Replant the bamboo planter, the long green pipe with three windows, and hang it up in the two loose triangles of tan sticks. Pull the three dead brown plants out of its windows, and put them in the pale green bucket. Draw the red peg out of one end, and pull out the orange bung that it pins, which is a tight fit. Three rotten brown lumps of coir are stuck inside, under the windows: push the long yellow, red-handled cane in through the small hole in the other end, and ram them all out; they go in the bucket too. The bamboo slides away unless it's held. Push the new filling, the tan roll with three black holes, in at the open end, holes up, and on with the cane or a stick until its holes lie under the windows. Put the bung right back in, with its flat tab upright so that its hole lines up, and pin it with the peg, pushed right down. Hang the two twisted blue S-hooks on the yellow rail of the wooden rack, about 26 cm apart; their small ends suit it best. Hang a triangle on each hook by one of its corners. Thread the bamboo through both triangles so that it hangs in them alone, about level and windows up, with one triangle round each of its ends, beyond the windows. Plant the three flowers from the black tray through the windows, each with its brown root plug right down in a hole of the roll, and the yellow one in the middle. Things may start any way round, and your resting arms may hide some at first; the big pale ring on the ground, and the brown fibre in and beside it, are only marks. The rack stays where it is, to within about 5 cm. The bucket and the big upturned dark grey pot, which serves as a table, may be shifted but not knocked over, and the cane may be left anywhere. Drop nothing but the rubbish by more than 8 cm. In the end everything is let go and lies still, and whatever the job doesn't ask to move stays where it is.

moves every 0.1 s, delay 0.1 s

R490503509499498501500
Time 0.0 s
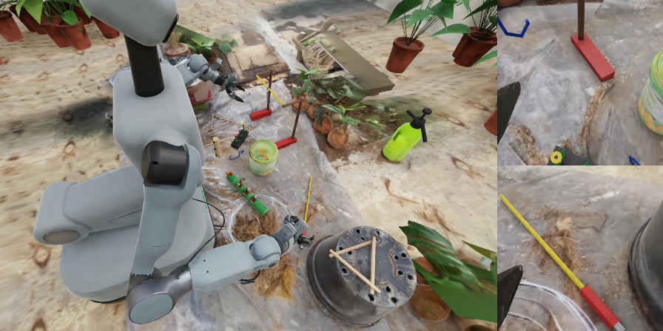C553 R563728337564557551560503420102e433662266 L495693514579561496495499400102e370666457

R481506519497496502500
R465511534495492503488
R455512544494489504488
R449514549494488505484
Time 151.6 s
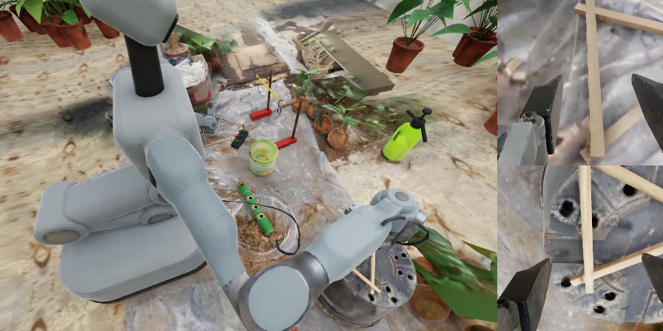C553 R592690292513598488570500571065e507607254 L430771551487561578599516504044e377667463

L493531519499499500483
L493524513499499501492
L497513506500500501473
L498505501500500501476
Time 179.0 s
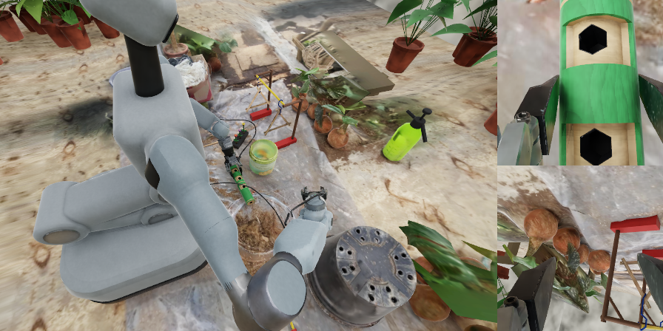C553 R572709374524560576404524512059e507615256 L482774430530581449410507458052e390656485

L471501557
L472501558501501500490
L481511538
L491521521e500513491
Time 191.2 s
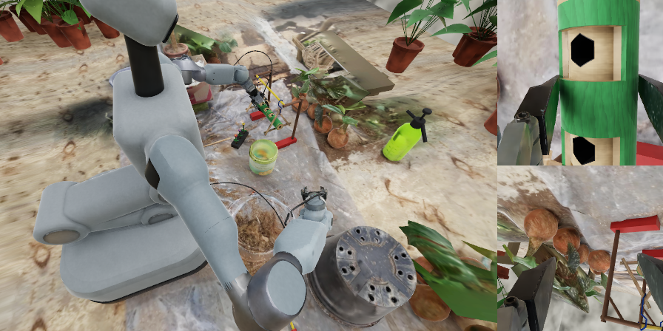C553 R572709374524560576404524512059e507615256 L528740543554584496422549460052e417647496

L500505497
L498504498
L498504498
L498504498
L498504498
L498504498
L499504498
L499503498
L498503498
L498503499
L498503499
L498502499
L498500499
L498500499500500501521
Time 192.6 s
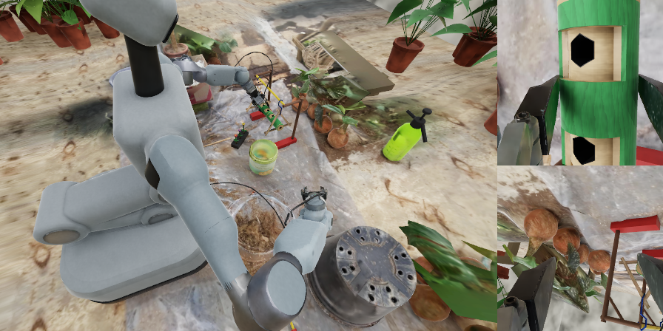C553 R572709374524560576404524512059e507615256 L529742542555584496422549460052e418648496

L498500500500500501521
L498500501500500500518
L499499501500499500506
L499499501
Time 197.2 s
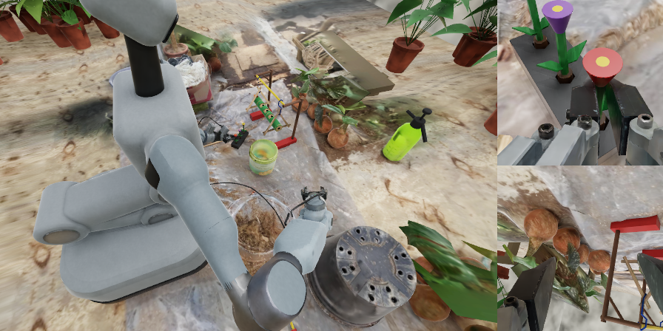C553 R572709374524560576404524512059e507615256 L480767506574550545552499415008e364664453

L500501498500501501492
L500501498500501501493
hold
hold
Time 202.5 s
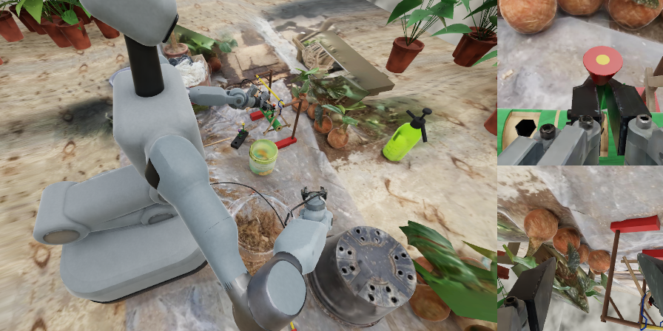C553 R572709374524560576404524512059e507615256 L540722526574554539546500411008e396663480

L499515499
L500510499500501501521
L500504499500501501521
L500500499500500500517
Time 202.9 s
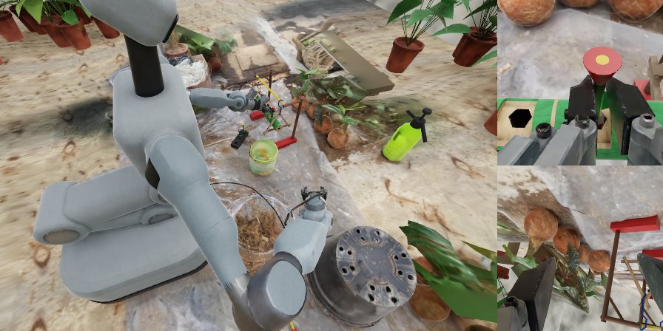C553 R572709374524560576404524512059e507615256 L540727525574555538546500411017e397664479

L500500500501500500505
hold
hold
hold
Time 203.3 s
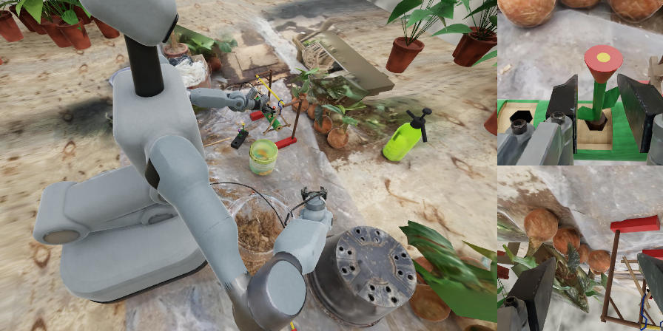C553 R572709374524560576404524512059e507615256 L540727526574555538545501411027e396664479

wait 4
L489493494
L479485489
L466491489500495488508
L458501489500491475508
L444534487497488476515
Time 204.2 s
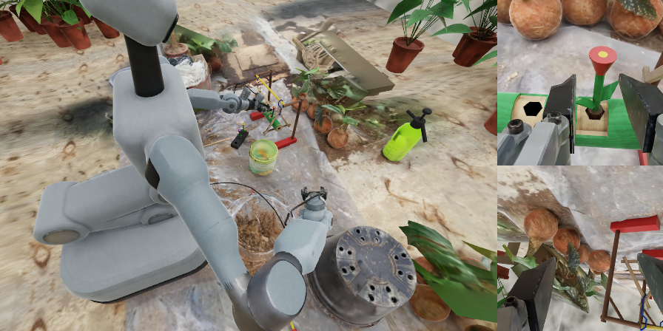C553 R572709374524560576404524512059e507615256 L532721522580543543549495413032e386663475

L443545493497486477511e477528438
L439548495494489498508e474509460
L433551494490493518500
L440529495494500519500
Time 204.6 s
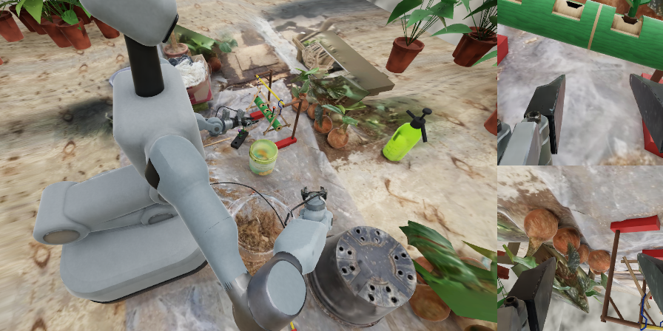C553 R572709374524560576404524512059e507615256 L507739518577535553561481423045e373668457

L443531488496504518500
L442536487502507513500
L445536486507511507500e479485492
L453535489507509506500e486493490
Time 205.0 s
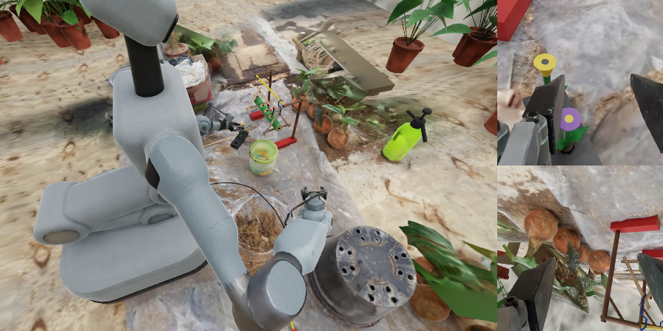C553 R572709374524560576404524512059e507615256 L486751513573550547558493419046e362658459

L465527495505505504500
L486511498502503501500
L493506499
hold
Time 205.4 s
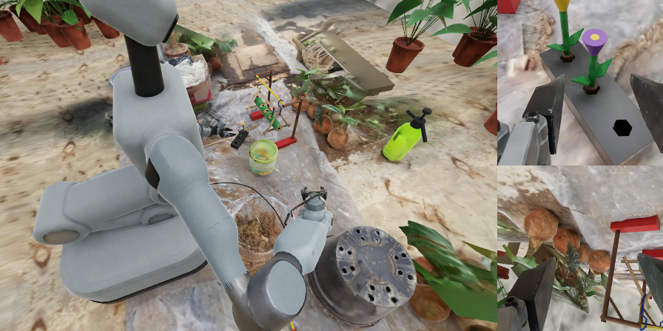C553 R572709374524560576404524512059e507615256 L474760510574550545552500415046e359656457

hold
hold
L506505504500500500490
L513510508500501500490
L519515512500500500482
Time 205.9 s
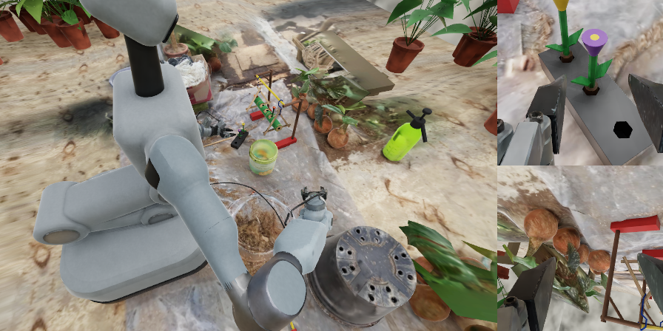C553 R572709374524560576404524512059e507615256 L476761511574550544552500414040e360658457

L521518515500500500487
L519515512500500500489
L513511511501500500495
L506507504500500500475
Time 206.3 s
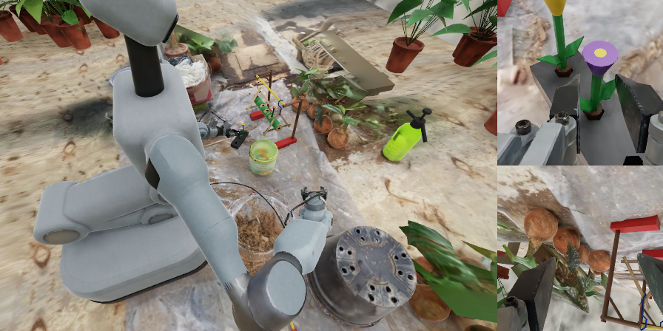C553 R572709374524560576404524512059e507615256 L484766516575550544551499414024e368664458

L501503502500500501477
L500501500500500501487
L500501500500500500494
L499501500500500500494
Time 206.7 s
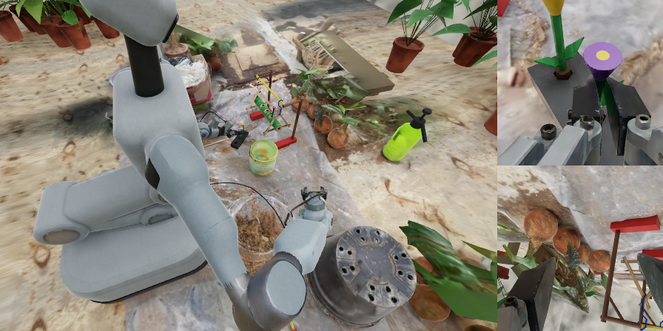C553 R572709374524560576404524512059e507615256 L485767517574550545552500414007e369665458

L499501500500500500494
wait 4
L501492501
L501484502
L504470506
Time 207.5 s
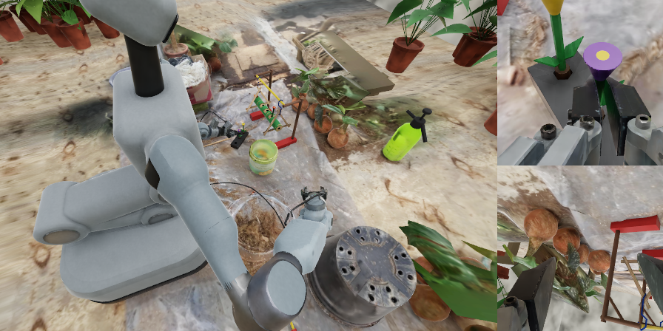C553 R572709374524560576404524512059e507615256 L485766516574550544552499414007e368664459

L505462507
L513451506497492500494
L520446504492484501494
L535439510493489499494e503505497
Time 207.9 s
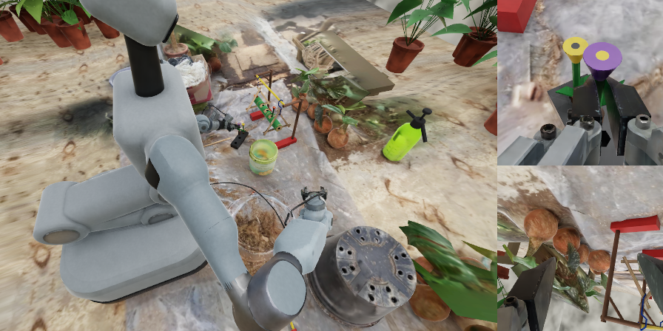C553 R572709374524560576404524512059e507615256 L485753519568555549560498420007e364659461

L540440521496494499494e513508505
L537443537501502499493
L537445543504512499494
L530450549506514500493
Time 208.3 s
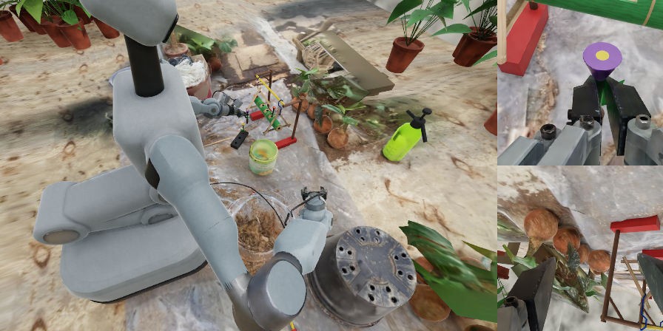C553 R572709374524560576404524512059e507615256 L498734526565558549564493423007e367659464

L527453548506513501494
L519466536504510501494
L513476527503506500494e510490516
L505491512e505498505
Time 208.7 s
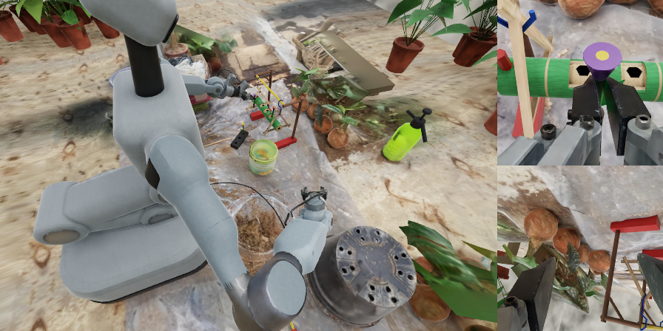C553 R572709374524560576404524512059e507615256 L510716543574555539547499412007e373649481

L502494507
L500497503
L500498502
L500498502
L500498502
L501498502
L501497502
L501498501
L500498501
L500498501
L500498501
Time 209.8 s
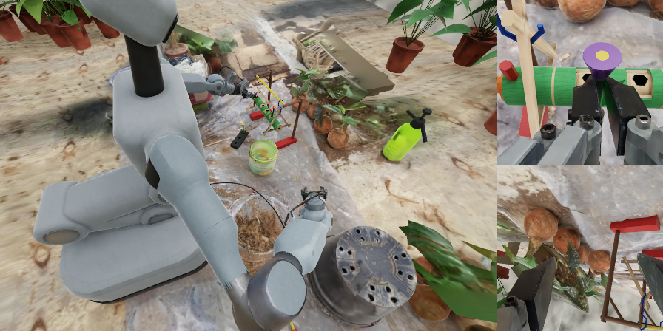C553 R572709374524560576404524512059e507615256 L511714546574555538546500411007e375649482

L501498501
L501498501
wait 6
L509500504
L518500508
L525501512
L529502514
L525504512
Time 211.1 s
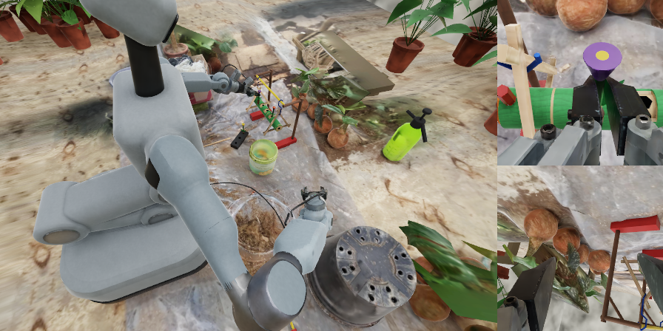C553 R572709374524560576404524512059e507615256 L519713549575555538545500411007e381651484

L520505509
L512508506
L508509503
L503511500
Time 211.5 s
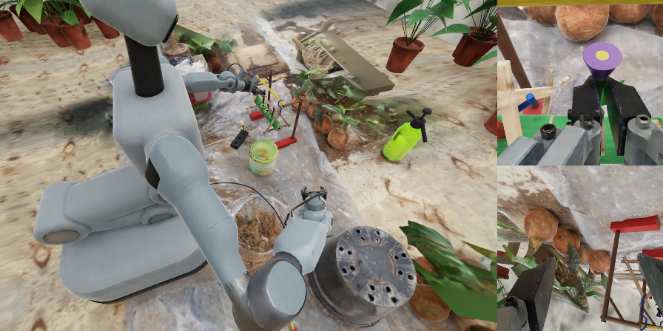C553 R572709374524560576404524512059e507615256 L526714553575555538546500411007e389654486

L501512498
L500512498
L500512498
L500511499
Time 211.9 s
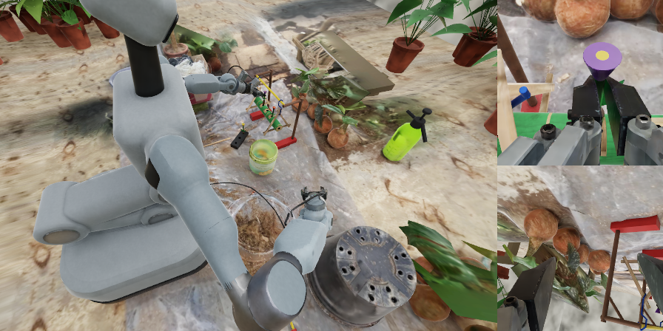C553 R572709374524560576404524512059e507615256 L526718553574555538546500411007e391655485

L499510498
L499507498
L500504498
L500503498
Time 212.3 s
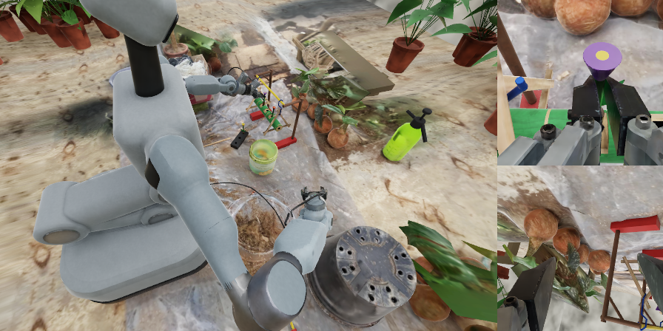C553 R572709374524560576404524512059e507615256 L526720554574555538546500411007e391656485

L500503498
L500503498
L500503498
L500503498
L501503498
L500502498
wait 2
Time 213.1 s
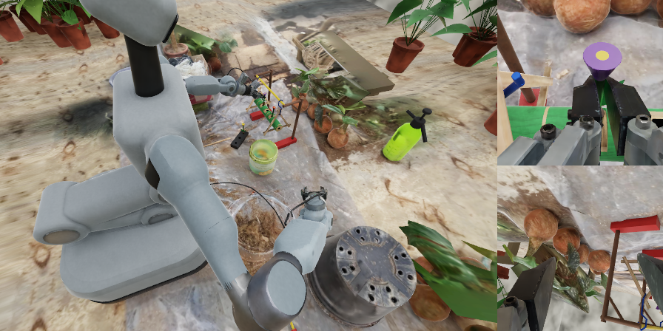C553 R572709374524560576404524512059e507615256 L526721553574555538546500411007e391657485

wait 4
L500505501
L500511501
L499515500
L498515500
L499509501501500500521
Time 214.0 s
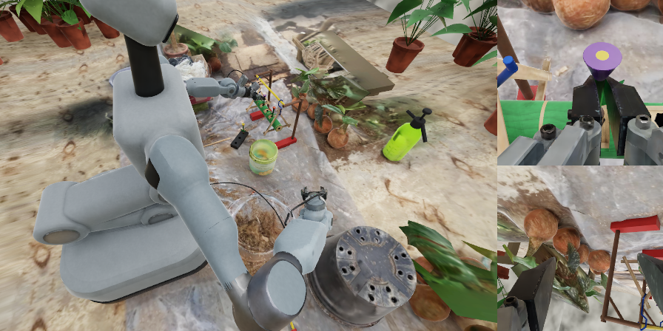C553 R572709374524560576404524512059e507615256 L526725553575554538546500411007e392658484

L499504500501500500521
L500501500500500500517
L499501500500500500505
hold
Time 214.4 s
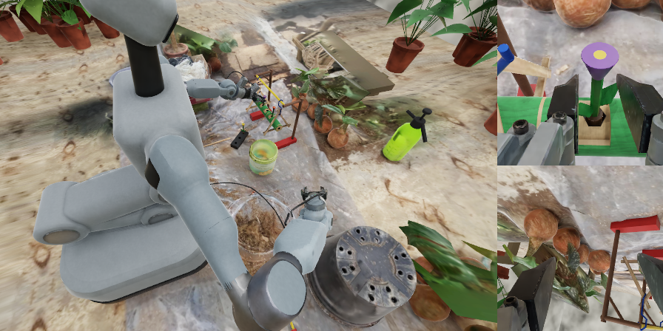C553 R572709374524560576404524512059e507615256 L526726553575554539546501411027e392658484

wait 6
L490493495
L480486490
L466493481
L457505472500500499500
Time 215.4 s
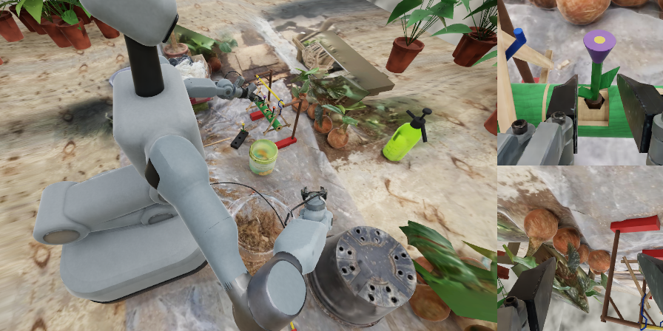C553 R572709374524560576404524512059e507615256 L522724551575554539546500411027e387656483

L452528466500499500508
L454541466501498499508e468508468
L455549465500497499510e474513464
L454549467499497499506
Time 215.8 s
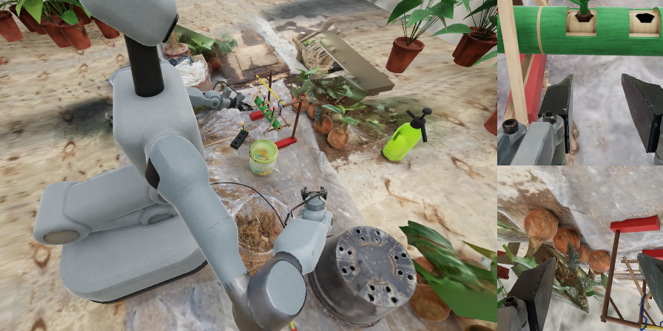C553 R572709374524560576404524512059e507615256 L502735538575551541548501412035e371655473

L454546470500498500508
L454549468500498500506
L465538476500498500505e490510473
L475528483e494508480
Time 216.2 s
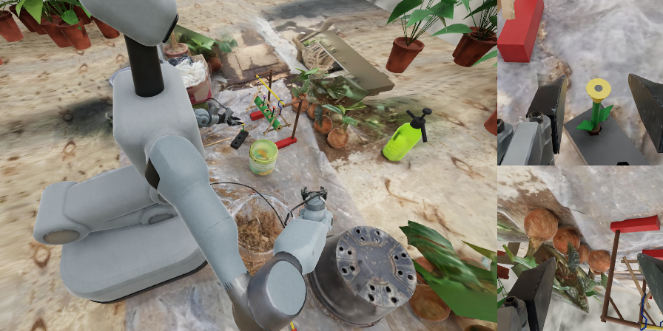C553 R572709374524560576404524512059e507615256 L485752525575550544550500414044e364658462

L489510495
L496503500
hold
hold
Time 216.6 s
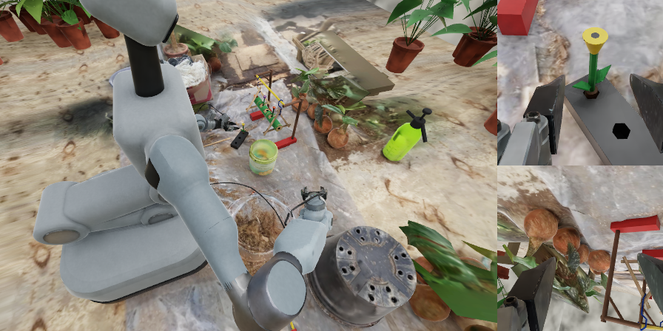C553 R572709374524560576404524512059e507615256 L480757522574550544551500414045e363660458

L507505505500500500491
L513510508500500500491
L520515510500500500483
L522518511500500500487
L518515511500499500489
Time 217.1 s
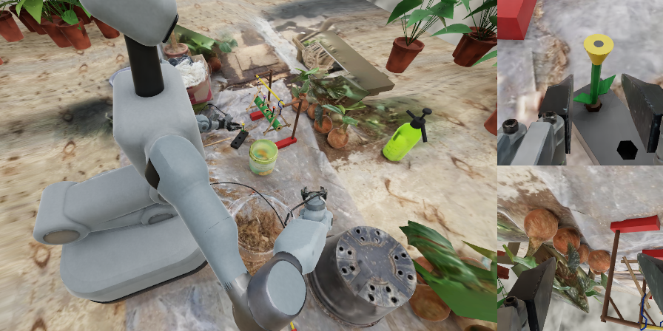C553 R572709374524560576404524512059e507615256 L486761526575550544551500414030e369664459

L513511509500499500494
L507506503499500500475
L503503500500500500477
L500502500500500501488
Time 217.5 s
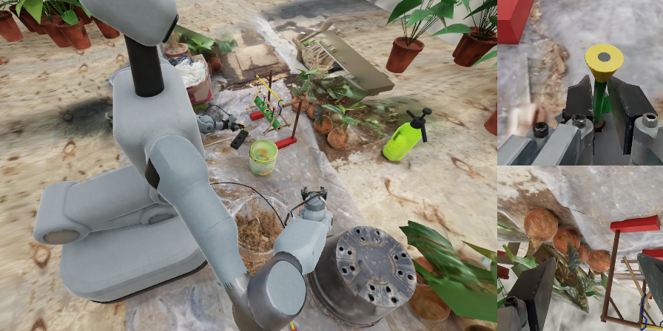C553 R572709374524560576404524512059e507615256 L491764529575549545552500414010e375668459

L500502499500500501494
L499502499499500501494
L499502499499500501494
L499502499
